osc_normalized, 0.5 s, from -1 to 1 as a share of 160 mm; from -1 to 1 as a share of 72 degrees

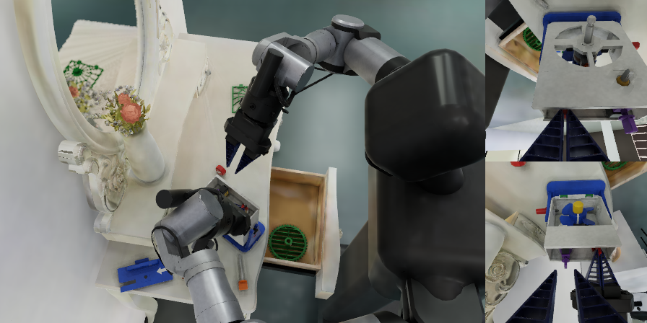R 368 -127 270, 28 40 -87, -85 53 -4, 26. L 340 -44 204, -26 -45 -86, 85 -53 2, 6. Camera 280 334 1124, 7 -49 -87, -99 -14 0

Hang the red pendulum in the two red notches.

[0.063, -0.092, 0.034, 0.029, 0.048, -0.056, 0.51, 0.001, -0.001, -0.004, 0.006, -0.001, 0.000, 0.23]
